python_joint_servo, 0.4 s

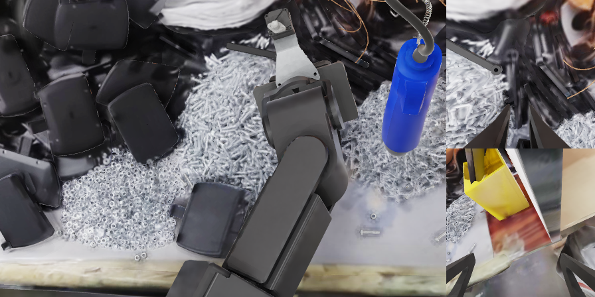R joints -8 -7 -10 -114 -8 -17 70, 441 -238 65, 77 0 -63, -33 -86 -39, 99. L joints 61 9 -37 30 42 39 -49, 690 36 35, 52 -2 -86, 24 -96 16, 21. Camera 306 11 1139, 27 11 -96, 3 -99 -10
right.servo_j([-0.133, -0.126, -0.167, -1.996, -0.133, -0.293, 1.220])
right.gripper.move(0.099)
left.servo_j([1.070, 0.158, -0.644, 0.517, 0.732, 0.680, -0.864])
left.gripper.move(0.021)

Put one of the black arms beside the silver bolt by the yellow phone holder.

right.servo_j([-0.128, -0.125, -0.169, -1.995, -0.137, -0.291, 1.214])
left.servo_j([1.044, 0.161, -0.646, 0.526, 0.730, 0.688, -0.862])
left.gripper.move(0.022)
